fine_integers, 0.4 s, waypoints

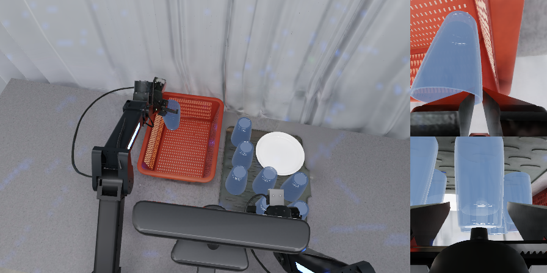R 305 -174 105, 73 7 -68, -9 100 1, 82. L 650 225 121, 64 -19 -74, 24 97 -4, 9. Camera 2 22 1048, 49 3 -87, 10 -100 2
30490,-17359,10461,-964,23162,516,8151,64970,22522,12119,2818,23994,-1561,875

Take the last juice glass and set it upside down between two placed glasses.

31685,-16404,17125,-2,23069,2742,8288,62428,20374,17976,1761,23933,-3646,0
